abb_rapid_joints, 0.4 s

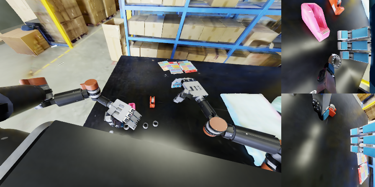R joints 147 -71 -4 88 -44 -54 -67, 573 -152 121, 5 18 -98, -98 19 -1, 99, tips -100 -46 146, -136 -163 144, -109 -182 141, -80 -198 138. L joints -136 -61 -21 83 32 60 107, 317 153 40, 7 -14 -99, 19 -97 16, 27, tips -100 65 136, -98 113 134, -64 116 125, -36 127 116. Torso joints 469. Base. Head 12 52. Camera 129 13 650, 61 14 -78, 21 -98 -1
T_ROB_R: MoveAbsJ [146.6,-71.0,-3.6,88.4,-43.8,-53.7,-67.5], vmax, fine, tool0;
T_ROB_R: g_MoveTo 98.9;
T_ROB_R: Set_thumb [-100.1,-46.2,145.9];
T_ROB_R: Set_index [-135.7,-163.1,143.6];
T_ROB_R: Set_middle [-108.6,-181.8,140.8];
T_ROB_R: Set_ring [-80.1,-198.2,138.4];
T_ROB_L: MoveAbsJ [-136.4,-61.3,-20.7,83.1,31.8,59.8,107.3], vmax, fine, tool0;
T_ROB_L: g_MoveTo 26.6;
T_ROB_L: Set_thumb [-99.7,65.4,135.5];
T_ROB_L: Set_index [-97.8,113.1,134.1];
T_ROB_L: Set_middle [-64.2,116.3,124.6];
T_ROB_L: Set_ring [-36.0,127.0,115.9];
Set_torso [468.8];
Set_base [0.0,0.0,0.0];
Set_head [11.5,51.7];

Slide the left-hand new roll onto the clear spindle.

T_ROB_R: g_MoveTo 101.1;
T_ROB_R: Set_thumb [-100.0,-46.5,145.7];
T_ROB_R: Set_index [-135.4,-162.8,143.7];
T_ROB_R: Set_middle [-108.3,-181.4,140.9];
T_ROB_R: Set_ring [-79.9,-197.9,138.5];
T_ROB_L: MoveAbsJ [-137.3,-54.5,-17.6,90.1,30.0,68.3,108.1], vmax, fine, tool0;
T_ROB_L: g_MoveTo 24.9;
T_ROB_L: Set_thumb [-100.4,64.6,136.0];
T_ROB_L: Set_middle [-64.5,116.9,125.0];
T_ROB_L: Set_ring [-36.2,127.5,116.4];
Set_base [0.0,0.0,-0.1];
